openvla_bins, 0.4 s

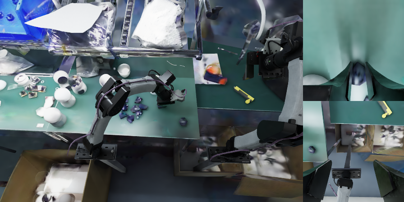R 446 -103 692, 2 2 100, 100 2 -2, 87. L 83 19 981, 46 48 75, -14 87 -47, 25. Camera 886, -1 -49 -87

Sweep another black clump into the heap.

128 128 128 128 128 128 255 96 124 131 127 130 131 77
